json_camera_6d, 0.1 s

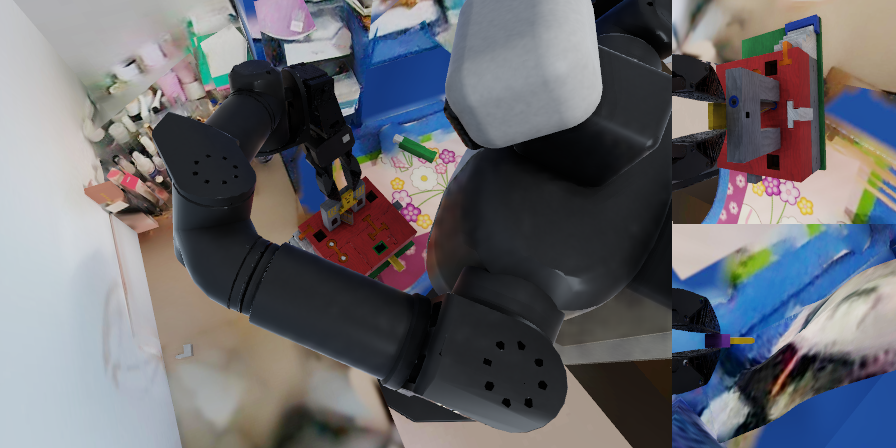R 438 -358 1158, -49 15 86, 29 -90 33, 14. L 18 -64 862, 24 60 76, 78 -59 22, 27. Camera 1000, 0 -34 -94
{"right": {"position": [0.438, -0.358, 1.158], "rotation": [-0.822, -0.406, -0.400, 0.287, -0.901, 0.326], "gripper": 0.014}, "left": {"position": [0.018, -0.064, 0.862], "rotation": [-0.577, -0.543, 0.610, 0.780, -0.587, 0.216], "gripper": 0.027}}

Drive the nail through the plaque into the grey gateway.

{"right": {"position": [0.424, -0.334, 1.125], "rotation": [-0.783, -0.483, -0.392, 0.316, -0.851, 0.418], "gripper": 0.000}, "left": {"position": [0.018, -0.064, 0.862], "rotation": [-0.576, -0.542, 0.611, 0.781, -0.587, 0.215], "gripper": 0.000}}
